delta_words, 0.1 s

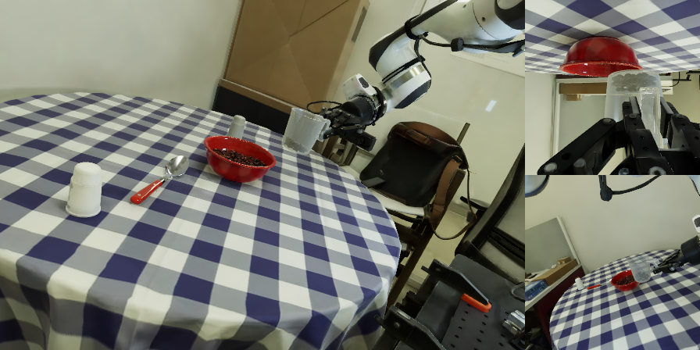R 200 183 811, -65 42 -63, 70 1 -72, 21. Camera 306, 11 37 92, 96 -29 0

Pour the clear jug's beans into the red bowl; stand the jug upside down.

R right 2 down 7 near 5 tipaway 0 close 21
